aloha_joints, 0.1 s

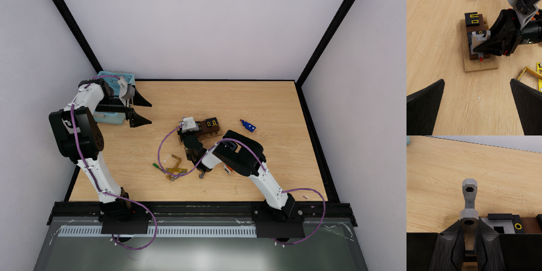R joints 57 135 63 70 42 0, 390 83 74, 97 25 -1, 25 -97 1, 10. L joints 12 116 94 -85 76 106, 374 226 193, 13 -96 -24, -99 -14 2, 89. Camera -119 -3 849, 50 0 -86, 0 -100 0
[0.207, 2.029, 1.634, -1.486, 1.318, 1.857, 1.00, 0.998, 2.353, 1.096, 1.227, 0.741, 0.008, 0.11]

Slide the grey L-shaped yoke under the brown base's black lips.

[0.207, 2.029, 1.634, -1.486, 1.318, 1.857, 1.00, 0.998, 2.350, 1.096, 1.221, 0.741, 0.007, 0.28]
